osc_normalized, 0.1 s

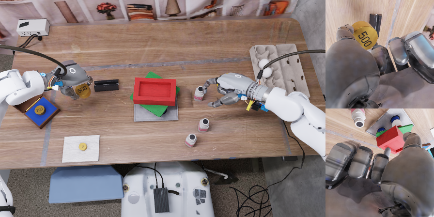R 465 -164 216, -10 49 -87, -98 -21 0, 39, tips -53 -139 232, -49 -187 233, -19 -137 131, 1 -142 128, 18 -151 119. L 541 313 183, 18 29 -94, 83 -55 -1, 51, tips -83 135 223, -85 200 223, -42 139 132, -21 145 131, -2 149 119. Camera 102 24 1036, 37 -2 -93, -6 -100 0

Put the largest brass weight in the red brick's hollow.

[0.000, 0.000, 0.000, 0.000, 0.000, 0.000, 0.10, 0.000, 0.000, 0.000, 0.000, 0.000, 0.000, 0.000, 0.000, 0.000, 0.000, 0.000, 0.000, 0.000, 0.000, 0.000, 0.013, -0.187, 0.004, -0.002, -0.001, -0.109, 0.21, 0.000, 0.000, 0.000, 0.000, 0.000, 0.000, 0.000, 0.000, 0.000, 0.000, 0.000, 0.000, 0.000, 0.000, 0.000]
